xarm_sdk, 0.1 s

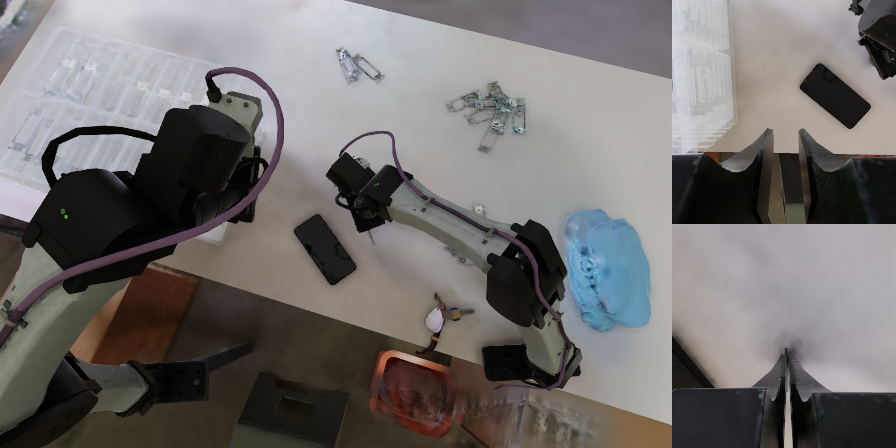R 325 -73 15, 18 5 -98, 30 -95 1, 2. L 312 138 312, 59 -19 -78, -32 -95 -1, 21. Camera 126 12 788, 25 -1 -97, -6 -100 0
right.set_servo_cartesian([325.3, -72.7, 14.9, 179.5, -11.0, 17.8])
right.set_gripper_position(20)
left.set_servo_cartesian([311.9, 137.9, 312.2, -179.3, -38.5, -19.3])
left.set_gripper_position(202)

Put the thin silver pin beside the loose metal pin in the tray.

right.set_servo_cartesian([328.0, -69.3, 39.6, 180.2, -10.9, 17.2])
right.set_gripper_position(0)
left.set_servo_cartesian([312.2, 136.9, 311.8, -179.6, -38.5, -19.3])
left.set_gripper_position(207)
